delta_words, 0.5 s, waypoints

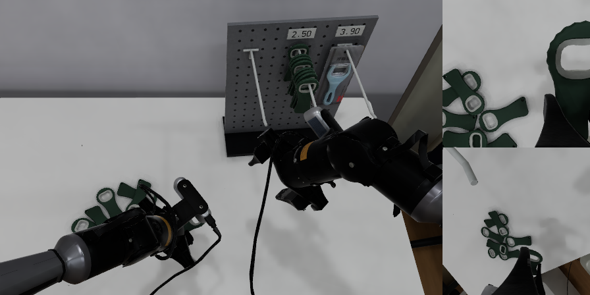R 89 547 288, -37 88 29, 62 46 -63, 68. L -77 686 242, 17 92 36, 63 18 -76, 30. Camera 844, 1 84 54, 100 -1 0

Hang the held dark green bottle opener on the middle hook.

R left 56 down 33 near 44 tipnear 21 cw 13 tipleft 9 open 1 L right 7 up 14 near 18 tipaway 5 cw 16 tipleft 3 close 13
